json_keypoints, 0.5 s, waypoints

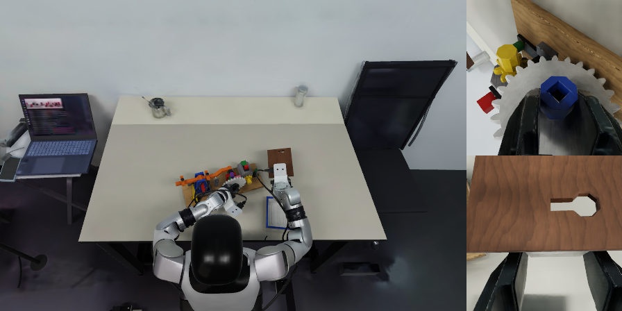R 385 -244 84, 71 -20 -68, -5 -97 22, 40. L 356 -52 68, 66 -45 -60, -19 68 -71, 24. Camera -180 -18 1068, 57 -2 -82, 0 -100 2
{"right": {"points": [299.5, -220.3, 165.6, 386.2, -214.6, 77.6, 382.9, -273.0, 90.9]}, "left": {"points": [277.3, 2.3, 140.0, 352.3, -36.9, 52.1, 360.5, -66.6, 83.3]}}

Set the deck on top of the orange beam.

{"right": {"points": [299.4, -220.4, 165.5, 385.0, -234.1, 81.9, 383.9, -253.6, 86.4]}, "left": {"points": [285.3, 6.6, 141.7, 363.8, -39.1, 62.6, 367.8, -52.5, 76.9]}}
